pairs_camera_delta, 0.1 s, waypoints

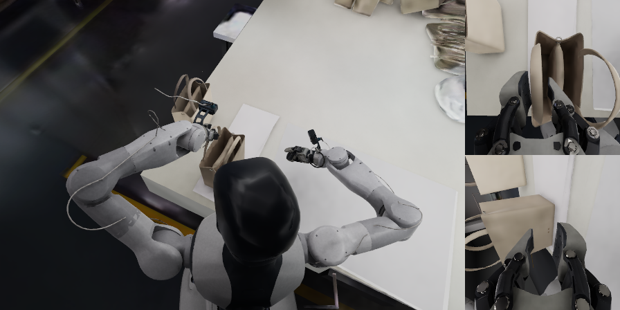R 258 -13 1284, -72 -16 67, 46 62 64, 25. L -81 -94 1117, 29 -15 95, 92 33 -23, 22. Camera 1285, -1 -48 -88

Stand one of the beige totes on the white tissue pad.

R: position x=+0 y=+0 z=+0 rotation rx=-0.3 ry=+0.0 rz=+0.0 grip=+1 | L: position x=+1 y=+1 z=+0 rotation rx=-0.3 ry=+0.2 rz=+0.4 grip=+33
